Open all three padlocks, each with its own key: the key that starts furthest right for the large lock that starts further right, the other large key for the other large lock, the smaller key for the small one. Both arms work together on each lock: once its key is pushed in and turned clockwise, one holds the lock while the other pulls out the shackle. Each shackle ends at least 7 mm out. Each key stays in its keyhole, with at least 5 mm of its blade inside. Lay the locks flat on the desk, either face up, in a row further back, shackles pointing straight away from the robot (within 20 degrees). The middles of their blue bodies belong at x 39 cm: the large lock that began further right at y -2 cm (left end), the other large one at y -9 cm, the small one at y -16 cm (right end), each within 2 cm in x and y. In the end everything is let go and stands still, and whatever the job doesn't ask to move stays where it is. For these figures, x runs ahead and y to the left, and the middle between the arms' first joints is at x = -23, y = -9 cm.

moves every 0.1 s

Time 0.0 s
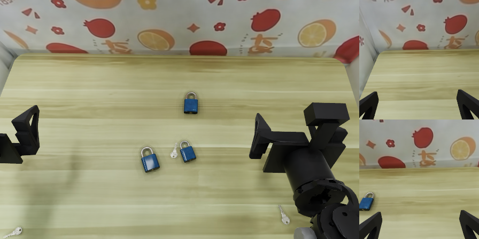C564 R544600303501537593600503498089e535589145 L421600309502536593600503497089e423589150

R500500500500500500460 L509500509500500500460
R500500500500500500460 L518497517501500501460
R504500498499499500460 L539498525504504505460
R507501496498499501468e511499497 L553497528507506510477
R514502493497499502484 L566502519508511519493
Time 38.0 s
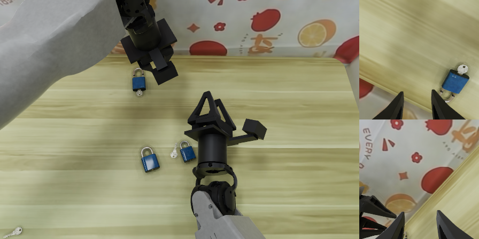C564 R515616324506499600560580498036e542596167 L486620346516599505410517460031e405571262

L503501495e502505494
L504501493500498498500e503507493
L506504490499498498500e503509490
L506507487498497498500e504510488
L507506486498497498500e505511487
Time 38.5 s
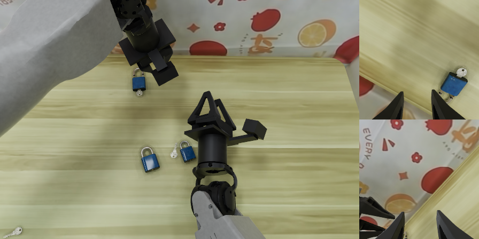C564 R515616324506499600560580498036e542596167 L486619345519598506412519457031e406573259

L508503486499496497500e505512485
L508503485499496497500e505513484
L507505483499496497500e506514482
L507506482498495497500e507515480
L506505481498494496500e507516478
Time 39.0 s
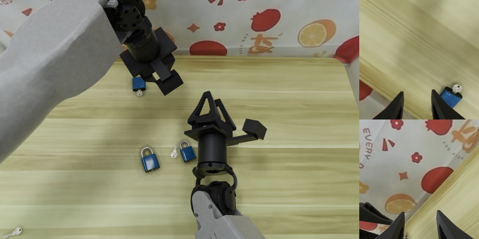C564 R515616324506499600560580498036e542596167 L488620339524597506418524449031e408580251

L505505481498493496500e507516476
L503505480498493496500e507516475
L501506479498492496500e507516473
L500506479497492496500e507516472
L498506478497491497500e508515471
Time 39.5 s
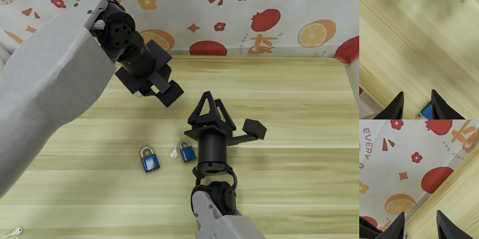C564 R515616324506499600560580498036e542596167 L486621331529595508427527437031e410587239

L496506478497490497500e508515470
L494506477497490497500e508514468
L492507477497490497500e508514467
L490507477497489497500e508513465
L488507476496488497500e508512464
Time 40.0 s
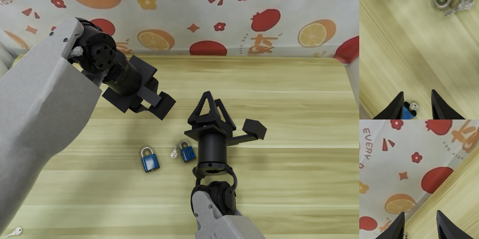C564 R515616324506499600560580498036e542596167 L480623323531594510442528423031e412593224

L485508474496488497500e508511463
L483508474496488498500e507510462
L481509473495487498500e507508462
L480508473495487498500e508507462
L478508472496487499500e508506461
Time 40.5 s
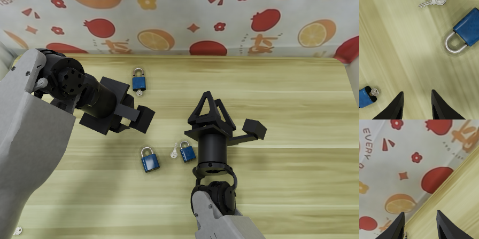C564 R515616324506499600560580498036e542596167 L469625313531594512462524411031e415597207

L476509470496486500500e507504460
L475509468495486500500e507503460
L473509468495486500500e507502461
L473508469495486500500e507500462
L473508467495487500500e507499463
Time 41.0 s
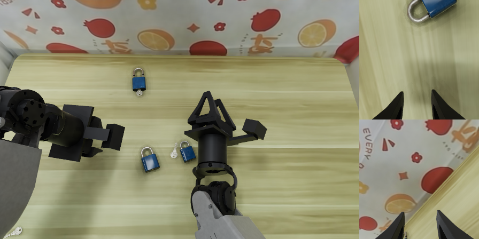C564 R515616324506499600560580498036e542596167 L453628300527595513484518403031e417598189

L473508466495487501500e507498463
L472507466495487502500e507497464
L473506465495487502500e507496465
L473505466495487502500e507495466
L473504466495488502500e506494467
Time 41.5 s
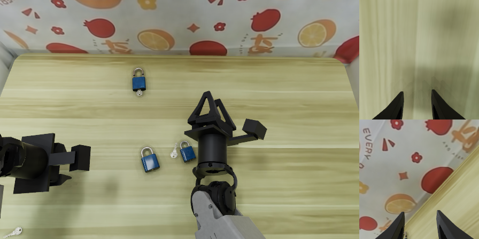C564 R515616324506499600560580498036e542596167 L438631287521597512504511401031e418597175

L474504466496488502500e506493469
L475503467496489503500e506492469
L476502467496489503500e505492471
L478501469496490502500e505492474
L479500471496491503500e505492476
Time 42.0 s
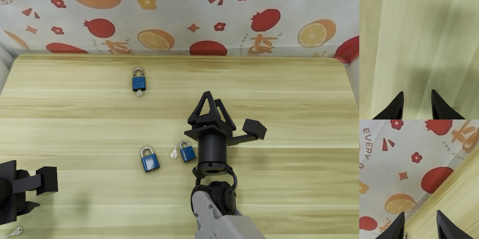C564 R515616324506499600560580498036e542596167 L423631272512599510524506403031e420593160

L481500471496491503500e505492477
L484499474497492502500e504492479
L484499476497493502500e504492481
L486499478497494503500e504493483
L489499481498494502500e504494485
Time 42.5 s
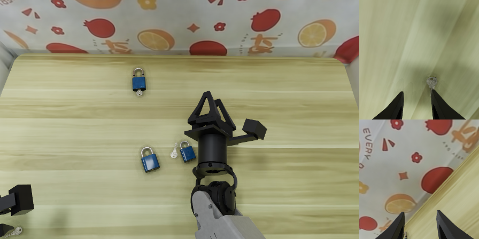C564 R515616324506499600560580498036e542596167 L413630262506600507536504407031e421590152

L492499484498495501500e503494487
L493499487498496501500e503496490
L496499490499497501500e502497493
L498499494e502498495
L500500496e502499497
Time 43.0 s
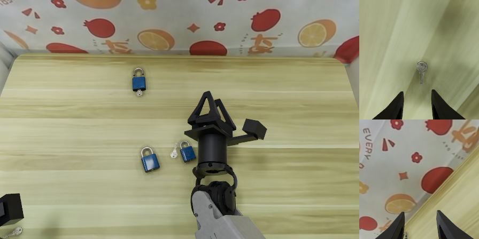C564 R515616324506499600560580498036e542596167 L410630257504600505540503408031e421588148

hold
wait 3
L502506497498499502500
L502511495496498504500
L503512497497499502500
L503511498e488499499
